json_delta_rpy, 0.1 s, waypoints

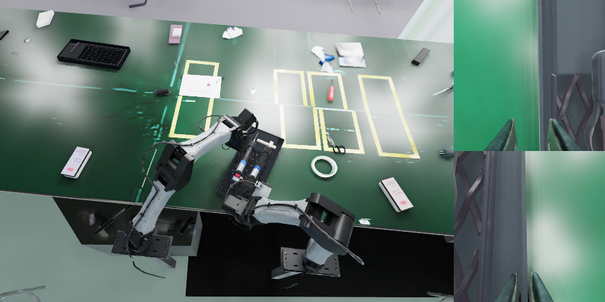R 208 -111 24, 63 -23 -75, -34 -94 0, 9. L 438 -10 61, 33 -11 -94, -37 -93 -2, 23. Camera -139 7 973, 51 2 -86, 9 -100 3

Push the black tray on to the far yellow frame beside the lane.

{"right": {"position": {"x": 0.0, "y": 0.1, "z": 0.0}, "rotation": {"roll": -0.1, "pitch": -0.2, "yaw": -0.2}}, "left": {"position": {"x": -40.4, "y": 33.7, "z": 53.0}, "rotation": {"roll": -2.1, "pitch": -4.2, "yaw": 3.1}, "grip": 0.32}}
